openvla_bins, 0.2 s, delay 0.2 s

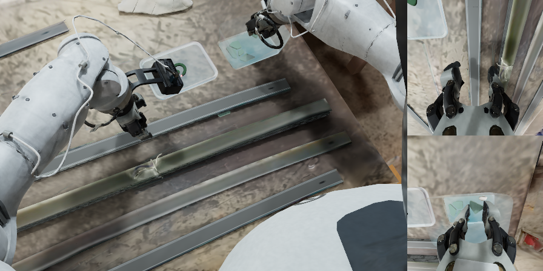R 130 -267 1069, -28 6 96, 89 -35 29, 29. L -133 -26 888, 20 30 93, 43 83 -36, 57. Camera 859, 11 -44 -89

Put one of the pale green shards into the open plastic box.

127 129 131 128 128 128 46 128 127 132 128 127 128 123
